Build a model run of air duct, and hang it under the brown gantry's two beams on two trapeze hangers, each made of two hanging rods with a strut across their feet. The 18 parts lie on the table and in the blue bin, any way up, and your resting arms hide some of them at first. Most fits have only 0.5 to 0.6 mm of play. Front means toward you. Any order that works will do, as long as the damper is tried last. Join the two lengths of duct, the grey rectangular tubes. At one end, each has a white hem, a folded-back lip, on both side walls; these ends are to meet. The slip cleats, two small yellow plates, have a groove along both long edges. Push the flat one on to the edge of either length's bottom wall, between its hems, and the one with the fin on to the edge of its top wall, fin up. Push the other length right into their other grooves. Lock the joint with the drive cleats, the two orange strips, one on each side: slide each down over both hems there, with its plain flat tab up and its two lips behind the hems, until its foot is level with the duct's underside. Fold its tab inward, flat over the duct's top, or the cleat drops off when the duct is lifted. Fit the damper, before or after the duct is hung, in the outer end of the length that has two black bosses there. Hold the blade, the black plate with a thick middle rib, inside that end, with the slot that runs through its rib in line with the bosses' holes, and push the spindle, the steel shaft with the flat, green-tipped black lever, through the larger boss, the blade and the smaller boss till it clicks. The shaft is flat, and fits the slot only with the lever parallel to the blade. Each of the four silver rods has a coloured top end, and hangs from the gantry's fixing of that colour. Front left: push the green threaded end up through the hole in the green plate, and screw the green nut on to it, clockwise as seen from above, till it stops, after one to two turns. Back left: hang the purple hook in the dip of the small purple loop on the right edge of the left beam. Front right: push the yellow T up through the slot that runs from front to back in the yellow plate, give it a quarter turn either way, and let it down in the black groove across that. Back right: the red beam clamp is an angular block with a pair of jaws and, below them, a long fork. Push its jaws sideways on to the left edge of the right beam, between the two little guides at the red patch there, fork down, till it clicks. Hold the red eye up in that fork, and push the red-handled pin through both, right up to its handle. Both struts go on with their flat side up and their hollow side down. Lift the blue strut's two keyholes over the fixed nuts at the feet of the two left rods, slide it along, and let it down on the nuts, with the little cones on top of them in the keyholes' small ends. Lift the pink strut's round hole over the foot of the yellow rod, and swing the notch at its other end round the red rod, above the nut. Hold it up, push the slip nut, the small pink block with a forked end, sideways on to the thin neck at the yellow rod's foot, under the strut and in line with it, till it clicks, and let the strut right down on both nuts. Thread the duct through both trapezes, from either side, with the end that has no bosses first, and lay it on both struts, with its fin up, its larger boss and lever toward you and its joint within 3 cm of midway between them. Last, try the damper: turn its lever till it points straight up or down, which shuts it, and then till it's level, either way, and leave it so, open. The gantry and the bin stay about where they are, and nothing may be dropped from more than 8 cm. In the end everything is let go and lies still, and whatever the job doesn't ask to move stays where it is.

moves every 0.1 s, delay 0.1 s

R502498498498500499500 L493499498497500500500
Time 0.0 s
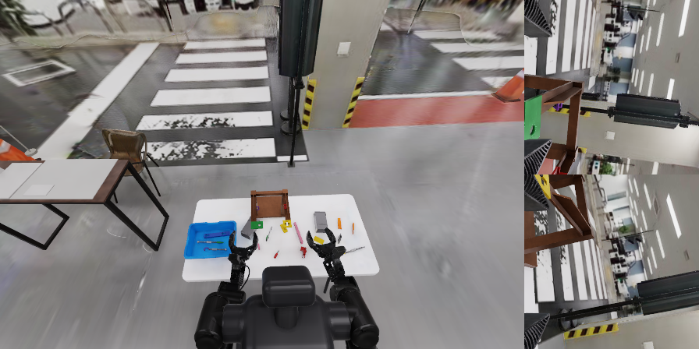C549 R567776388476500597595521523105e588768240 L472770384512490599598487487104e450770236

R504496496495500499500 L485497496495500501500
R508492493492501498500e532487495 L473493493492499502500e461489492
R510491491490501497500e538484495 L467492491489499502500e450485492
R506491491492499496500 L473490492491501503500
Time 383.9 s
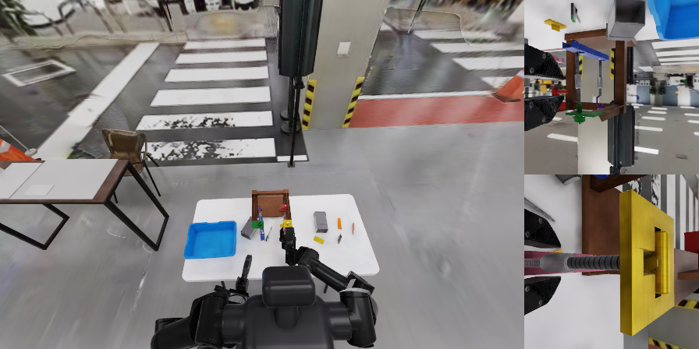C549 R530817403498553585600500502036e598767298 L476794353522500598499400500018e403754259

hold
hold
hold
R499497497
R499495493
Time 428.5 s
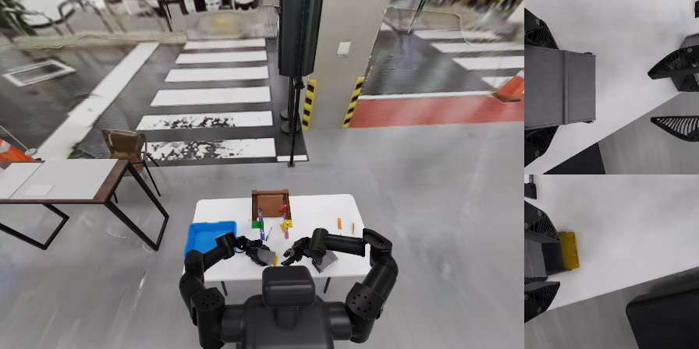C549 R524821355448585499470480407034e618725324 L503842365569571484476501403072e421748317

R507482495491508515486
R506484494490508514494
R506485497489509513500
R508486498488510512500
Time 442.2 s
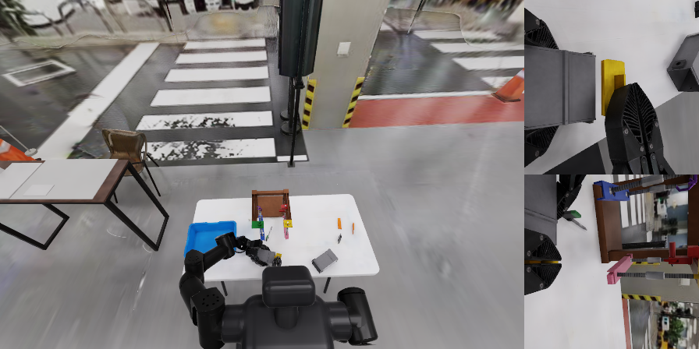C549 R516825361524526594597500475003e574777274 L503842365569571484476501403072e421748317

hold
R498502500501500500498
R496502501
R496501501
R498499501e498500496
Re499500495
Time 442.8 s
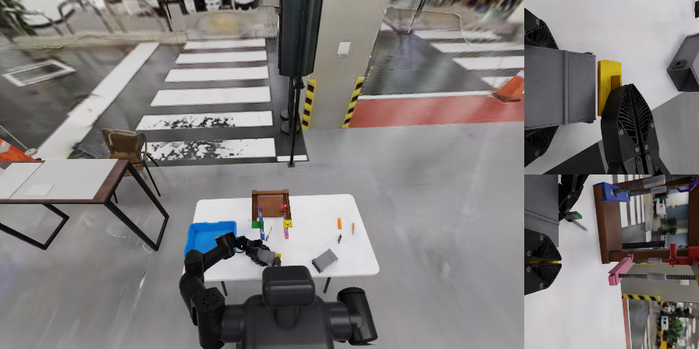C549 R515826361524525594597501476003e572777274 L503842365569571484476501403072e421748317

hold
hold
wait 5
R498500501
R496500501
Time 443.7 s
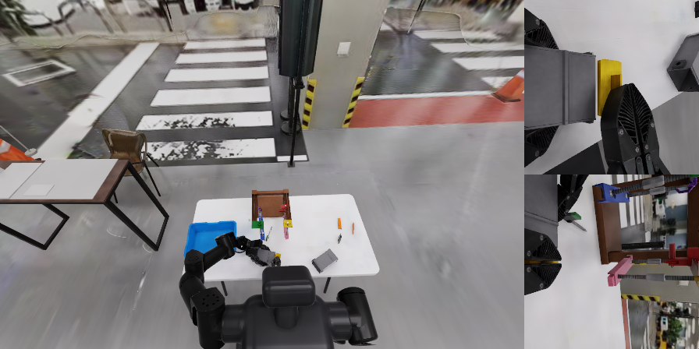C549 R515826361524525594597501475003e572777273 L503842365569571484476501403072e421748317

R496501502
R496501502
R496501502e493500494
R495501502e492500493
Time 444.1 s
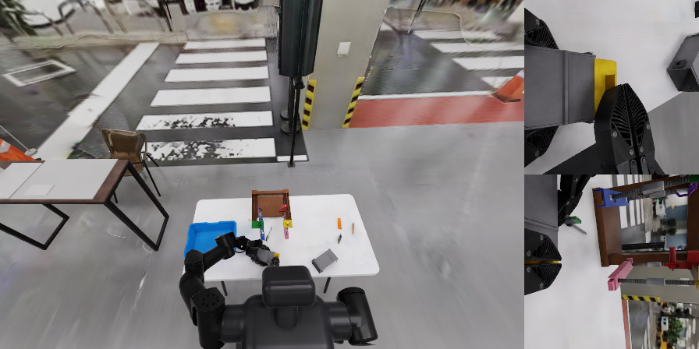C549 R513826362523525594597501476003e570777273 L503842365569571484476501403072e421748317

R495501501
R495501501
R498501500e499500504 Le500500501
R498501501
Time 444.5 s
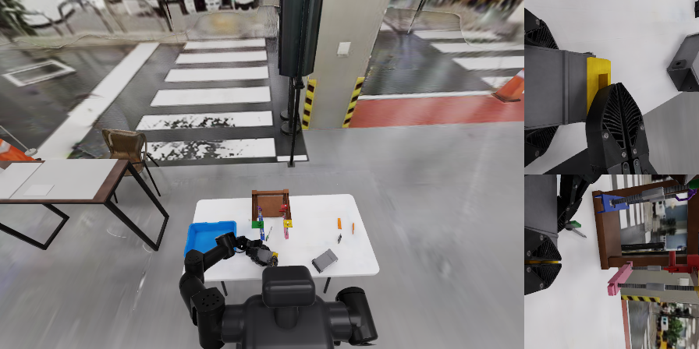C549 R511826362524525594597501475003e567777272 L503843365569571483476501403072e421748317

Re501500506 Le500500500
R498500501
hold
hold
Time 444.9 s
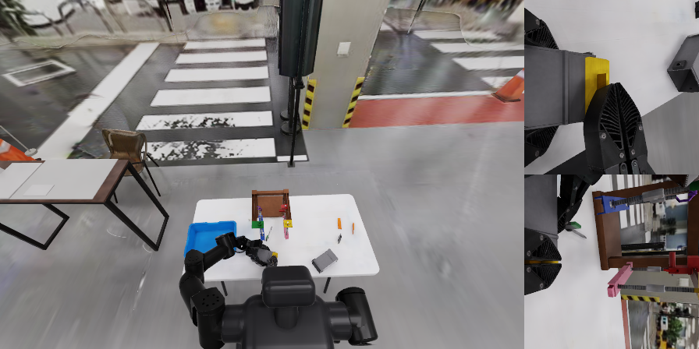C549 R510826363524525594597501475003e567777274 L503842365569571484476501403072e421748317

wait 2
R499501500500499500514
R499500500500499500508
R500500500500500500505
hold
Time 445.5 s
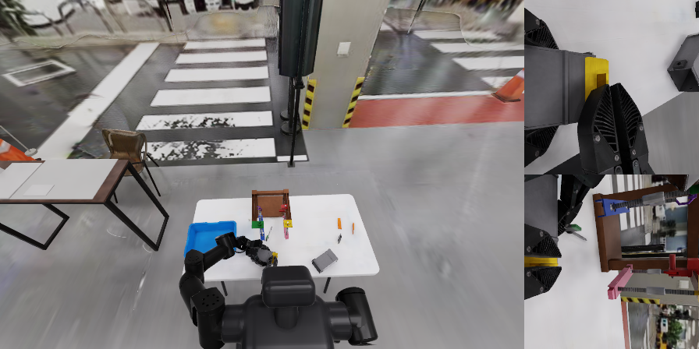C549 R510826363523525594597501476010e567777274 L503843365569571484476501403072e421748317

hold
hold
R501497498
R500493496
R499485493
